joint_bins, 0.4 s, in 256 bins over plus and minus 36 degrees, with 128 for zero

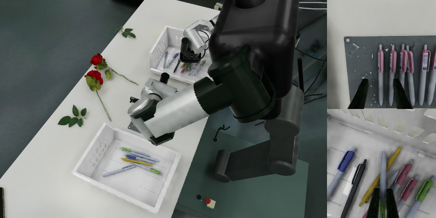R joints -20 -51 41 -98 -18 74 31, 237 -350 33, 11 -32 -94, -95 -32 0, 10. L joints -65 33 -86 -87 36 62 4, 296 78 40, 20 0 -98, -3 -100 0, 44. Camera 38 609 1007, 19 -52 -84, -94 -35 0

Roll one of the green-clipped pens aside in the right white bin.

128 128 128 127 128 128 128 0 128 128 128 128 128 128 128 137
